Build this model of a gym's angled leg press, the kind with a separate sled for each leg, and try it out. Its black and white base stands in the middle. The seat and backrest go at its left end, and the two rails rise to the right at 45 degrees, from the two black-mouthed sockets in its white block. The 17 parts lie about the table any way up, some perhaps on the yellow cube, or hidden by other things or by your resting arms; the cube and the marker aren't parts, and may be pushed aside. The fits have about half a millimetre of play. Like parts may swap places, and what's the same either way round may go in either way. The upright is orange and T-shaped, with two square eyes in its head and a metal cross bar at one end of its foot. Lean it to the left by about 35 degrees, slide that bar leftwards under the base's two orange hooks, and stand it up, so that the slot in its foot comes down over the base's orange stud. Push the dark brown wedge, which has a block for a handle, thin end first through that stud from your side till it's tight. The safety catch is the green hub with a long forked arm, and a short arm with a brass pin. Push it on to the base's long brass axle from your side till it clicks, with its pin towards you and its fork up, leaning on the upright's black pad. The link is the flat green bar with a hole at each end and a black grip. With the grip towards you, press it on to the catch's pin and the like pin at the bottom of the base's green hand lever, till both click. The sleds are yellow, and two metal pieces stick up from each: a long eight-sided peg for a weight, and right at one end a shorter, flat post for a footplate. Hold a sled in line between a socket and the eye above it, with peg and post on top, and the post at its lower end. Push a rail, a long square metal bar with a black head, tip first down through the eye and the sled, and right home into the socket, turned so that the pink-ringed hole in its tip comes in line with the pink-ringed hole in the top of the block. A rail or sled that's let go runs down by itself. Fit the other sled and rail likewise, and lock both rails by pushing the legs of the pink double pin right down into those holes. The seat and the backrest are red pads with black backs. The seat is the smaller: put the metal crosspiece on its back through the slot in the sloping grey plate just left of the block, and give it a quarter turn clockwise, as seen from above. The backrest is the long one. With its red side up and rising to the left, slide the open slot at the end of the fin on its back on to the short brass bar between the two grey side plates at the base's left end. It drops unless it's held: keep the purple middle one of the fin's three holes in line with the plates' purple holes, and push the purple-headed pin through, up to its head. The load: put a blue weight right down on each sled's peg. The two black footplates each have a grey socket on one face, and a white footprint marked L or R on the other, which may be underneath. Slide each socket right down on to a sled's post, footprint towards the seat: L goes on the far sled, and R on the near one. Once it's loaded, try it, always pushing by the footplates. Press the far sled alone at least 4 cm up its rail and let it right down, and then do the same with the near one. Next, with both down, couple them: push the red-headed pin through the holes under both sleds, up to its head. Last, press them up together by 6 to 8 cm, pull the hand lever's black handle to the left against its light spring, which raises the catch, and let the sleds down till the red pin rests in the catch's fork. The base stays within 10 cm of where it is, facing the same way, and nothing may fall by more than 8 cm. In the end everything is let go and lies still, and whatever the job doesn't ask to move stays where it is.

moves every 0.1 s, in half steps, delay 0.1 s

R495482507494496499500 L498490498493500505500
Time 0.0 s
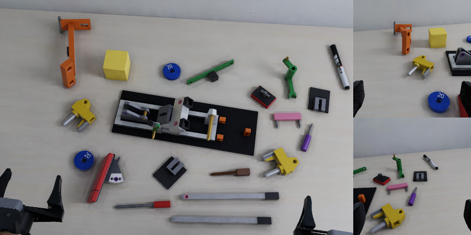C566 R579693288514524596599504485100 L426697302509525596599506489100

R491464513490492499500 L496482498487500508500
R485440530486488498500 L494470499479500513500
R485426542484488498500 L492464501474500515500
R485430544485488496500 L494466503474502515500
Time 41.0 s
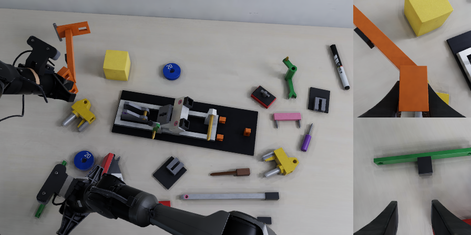C566 R439724294448585513540511591034 L434710364539581543583489446018

R513502476490502497500 L552452478504498485490
R513502474489502495500 L555450473504496483490
R515500472489502495500 L564442466504496481490
R511502477491502495500 L550452476504498485490
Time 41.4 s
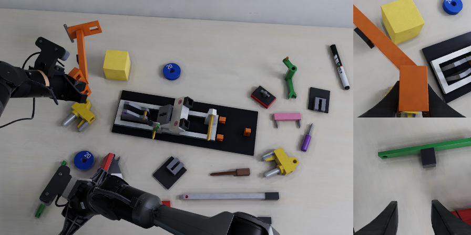C566 R441724292449585510542515590034 L443705360544578543583482447018

R513502476491502495500 L549452472502498486490
R515502474489502495500 L554452465502498484490
R519500470487502495500 L561444456502496482490
R513502474489502495500 L547454468502498486490
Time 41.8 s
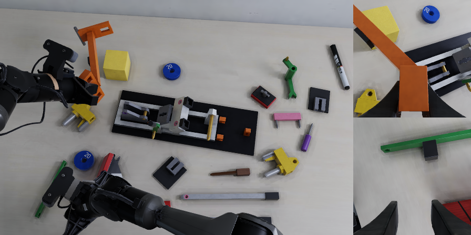C566 R443723290450586508543517588034 L452699355550575543582475449018

R513502474489502495500 L544456467502500486490
R515502472489502495500 L550454460500500482490
R516502468487502495500 L556448449500498480490
R511502475491502495500 L544456463500500484490
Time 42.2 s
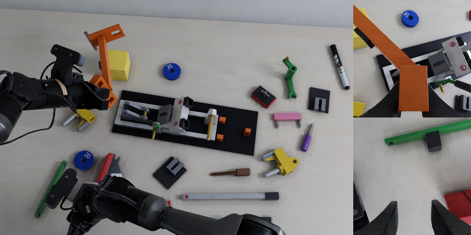C566 R445722287451587505545521587034 L460694349555572542580467450018

R513500472489502495500 L543456459500500484490
R517500470489502495500 L545456452500500482490
R522500465487504495500 L550450444498500480490
R517502472489502495500 L537458459500500484490
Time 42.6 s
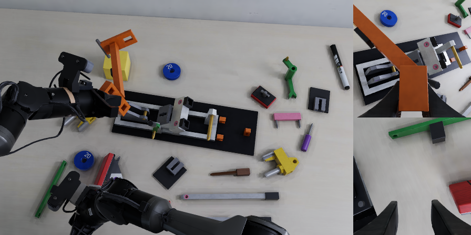C566 R447721285452587502546524585034 L468689341561568540577459451018

R517500470487502495500 L537458455498500484490
R518500468487502495500 L538458447498500482490
R522500463485504494500 L545454436495502478490
R517500470487502495500 L535462452498502484490
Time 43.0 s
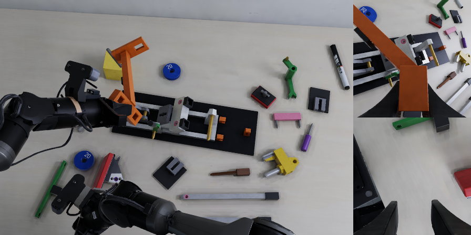C566 R450721281452588499548527583034 L474684333567564537573451453018

R520500465485502494500 L532462450498502482490
R524498461485504494500 L533460442496502480490
R527498459483504494500 L535458437496502480490
R533496452481504492500 L534456432493504479490
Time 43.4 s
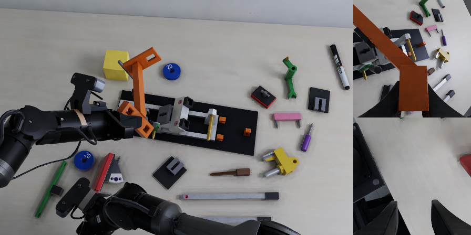C566 R453719278453588495550532580034 L480680325573560534568443454018

R538494445477506493500 L534456428491504479490
R543492441475506491500 L528460432491504479490
R547490438473508491500 L523464439494504481490
R548488442473508491500 L515470454496504486490
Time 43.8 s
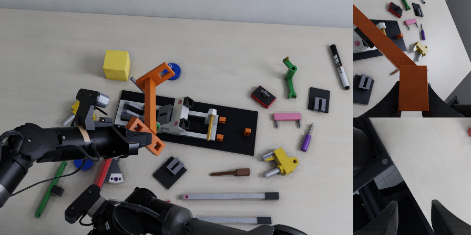C566 R458717271455588487554538575034 L486675314579554529561433457018

R548488444475508491500 L512474464499502488490
R550486444473508491500 L506480479501502492490
R554484443473510491500 L503484488503500494490
R564478444469514490500 L499486494
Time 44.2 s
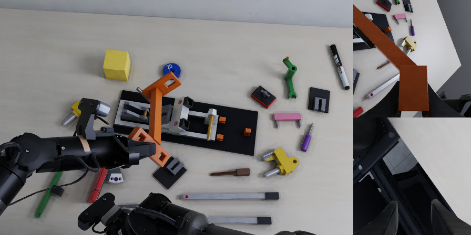C566 R466714263457588479559546566034 L488673309582551526558429459018

R572474445466516488500 L500486496
R580470458466522488500 L500486498
R583468468468526488500 L500486498
R562476479475520491500 L500486498
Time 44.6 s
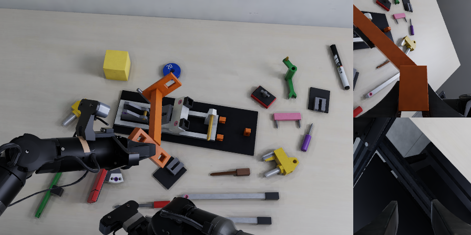C566 R477709257457585470567552552034 L488673308582551526557429459018

R560476495479522490500 L500486498
R563474509483526490500 L500488500
R570470528487532491500 L500494500
R567468540491536491500
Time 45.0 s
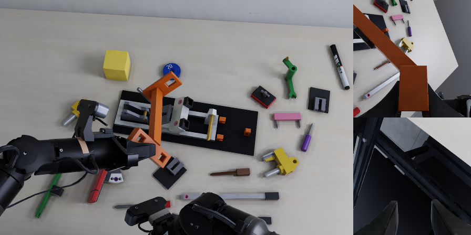C566 R486703258454583469575555536034 L488672308583550526556428459018

R557474540495530493500
R547466539496530496500 L498498504
R541456541498532500500 L498498504
R532462532498526502500 L498498504
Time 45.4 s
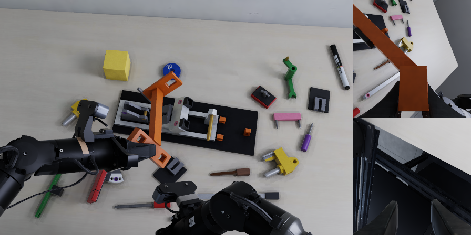C566 R494696266449583478581555520034 L488672308583550526556428458018

R522452530499526508500
R514440531502526514500
R509442525501524512500
R501432524502522518500
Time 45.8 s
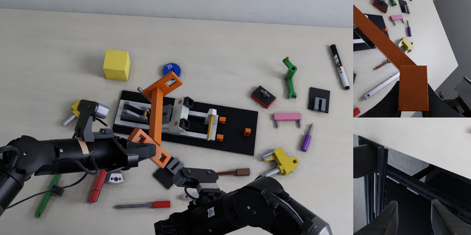C566 R498688271442580487580560509034 L488672308583550526556429458018

R495422523503522522500
R492422521503520522500
R490416519503518526500
R490412517505518528500
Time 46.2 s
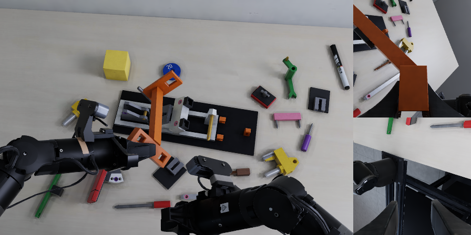C566 R498677275432574497574568501034 L488672308583549527556429458018

R490410515505516528500
R489406513506516530500
R491404511506516530500
R491404509506514530500
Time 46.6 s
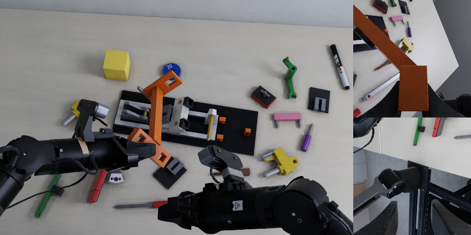C566 R497663277422562506562578498034 L488672308583549527556429457018

R494402515504516530500
R496402519504516530500
R498402520504516530500
R498432514503512522500
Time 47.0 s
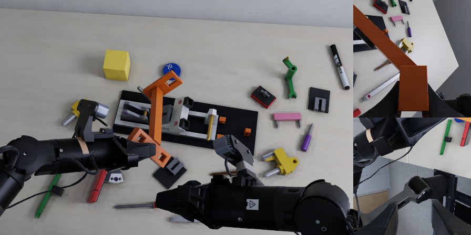C566 R496648279414549515549587496034 L488672308583549527556429457018

R494448535500514516500
R493456559497520512500
R491456574497522510500
R486490582494520501500
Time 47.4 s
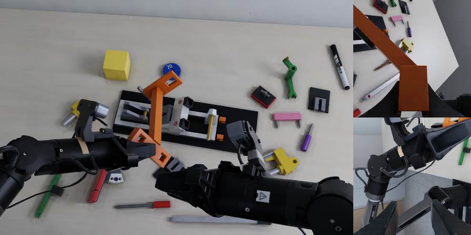C566 R496639285411540524540592494034 L488672308583549527556429457018

R484520586491518493500
R484542588490518487500
R488536566493512489500
R491540561492510487500
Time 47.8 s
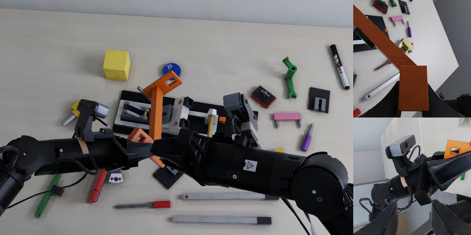C566 R494641297415543531541590486034 L488672308583549527556429457018

R491548563492510485500
R492560571492510483500
R492550555492508487500
R494552555492508487500
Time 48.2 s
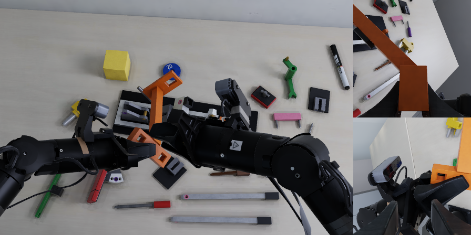C566 R494648306420550533546586480034 L488672308583549527556429457018

R497554559494508485500
R498564569492510483500
R498550553494508487500
R500552552494508487500
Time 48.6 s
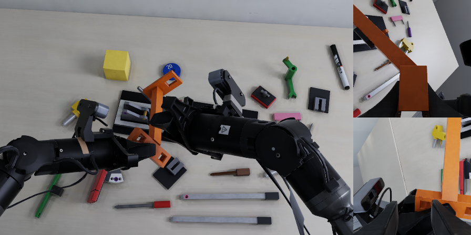C566 R494657314426558534552582475034 L488672308583549527556429457018

R500556554494508485500
R500552550494508487500
R502552548492506487500
R503546542495506489500
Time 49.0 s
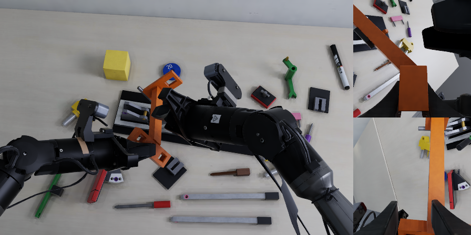C566 R494665321431564535557577471034 L488672308583549527556429457018

R502540538495506491500
R504538532495504491500
R503532528495504493500
R501528524497504492500
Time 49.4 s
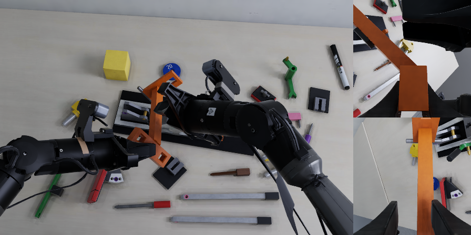C566 R495670326435568535559574467034 L488672308583549527556429457018

R500524520497502494500
R500522520497502494500
R500520518
R500520518497502494500
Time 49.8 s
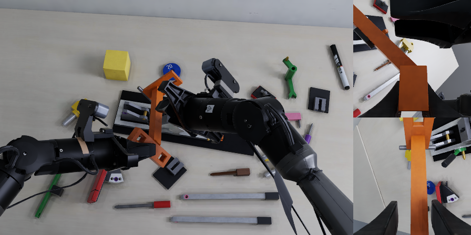C566 R496673328437570535561572466034 L488672308583549527556429457018

R500520518497502494500
R500516516
R499514512
R499510508
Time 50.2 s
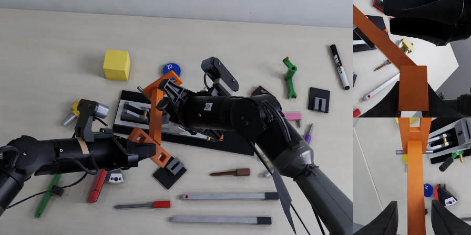C566 R496675329439571535562571465034 L488672308583549527556429457018

R499508506
R499508508
R499508506
R499508506
R499508506
R499508506
R499508506
R499508506
R498506504
hold
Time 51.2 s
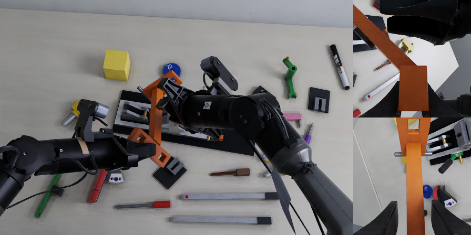C566 R496676330439571535562570464034 L488672308583549527556429457018

hold
hold
R491512505
R483522510
R483520510
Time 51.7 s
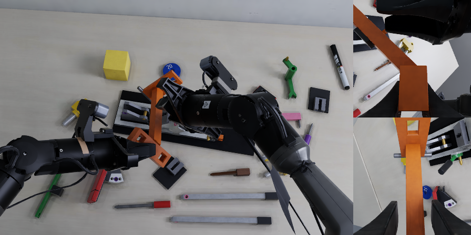C566 R495677331440572534562570464034 L488672308583549527556429457018

R481520510
R479516509
R481510506
R483508506
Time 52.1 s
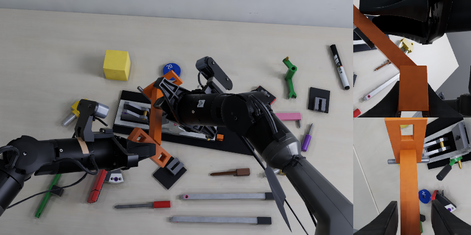C566 R494681333441573534562569463034 L488672308583549527556429457018

R482506504
R482506504
R480506504
R480508504
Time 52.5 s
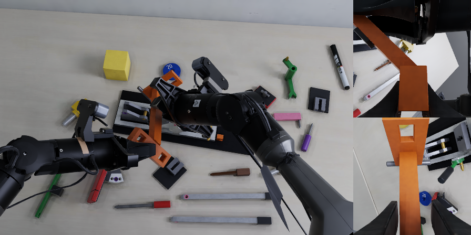C566 R492683334441573535562569463034 L488672308583549527556429457018

R482508504
R486504502
R488500499
R490496497502498502466
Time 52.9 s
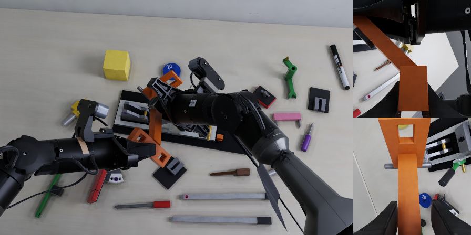C566 R491685335441573535563568463034 L488672308583549527556429457018

R492494497502498502466
R493498495502498502480
R493500495500498502481
R493500495500498500481
R495500495
R493500495
R495500495
R495500495
R495500495
R496500496
R495500495
R496500496
R496500496
R496500496
R496500496
R496500496
R496500496
R496500496
R496500496
R496500496
R496500496
R496500496
R496500496
R496500496
R498500496
R498500496
R498500496
R498500496
R498500496
R498500496 L500500500500500500514
R498500496 L500500500500500500514
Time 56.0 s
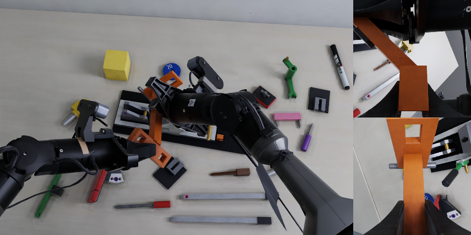C566 R490684335440572535562569464020 L488672308583549527556429457019

R498502496 L500500500498500500512
R506498503 L501506494494500501500
R507498505 L501508494494500501500
R507498505 L499508494494500501500
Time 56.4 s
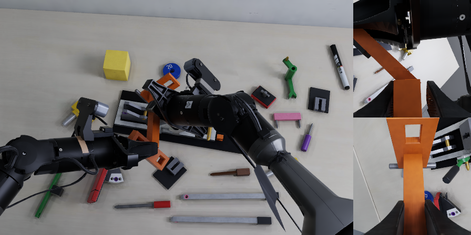C566 R489685334440572534563569464020 L488671309583549528556430455031

R507498505 L500508496494500501500
R507498505 L483498492494500501500
R507498505 L468490486494500501500
R507498505 L457484481492500501500
R507498505 L457488473490504501500
R507498505 L467496476490504501500
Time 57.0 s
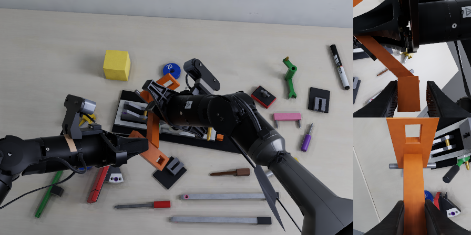C566 R489685334440572534563569464020 L483666309583547531556430455031

R504498504 L475502477490504501500
R504498504 L486508482490504503500
R504498504 L494510485492504503500
R515498506498506502490 L499512488492504503500
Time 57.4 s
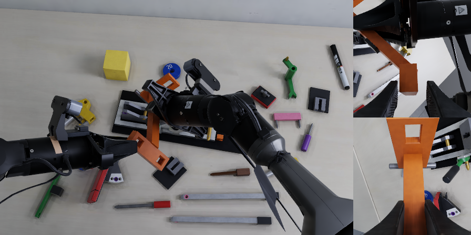C566 R489685334440572534563569465020 L479664307583547529555429456031

R523498507494510501490 L499514488492502503500
R538496512490518501490 L499514488492502503500
R548492512486522502490 L499514488492502503500
R562494515480530502490 L499516488490504503500
